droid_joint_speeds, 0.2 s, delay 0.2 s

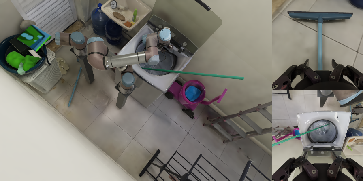R joints 45 -127 110 -94 -71 -41, 369 -360 1307, 48 -2 -88, 0 100 -2, 87. L joints 129 55 41 -199 -92 -169, 198 615 74, 18 10 -98, 48 -88 0, 87. Camera -504 -521 2448, 33 7 -94, 63 -76 16

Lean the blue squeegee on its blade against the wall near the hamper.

[0.00, 0.00, 0.00, 0.00, 0.00, 0.00, 0.00, -0.01, 0.30, -0.61, 0.32, 0.00, -0.01, 0.00]
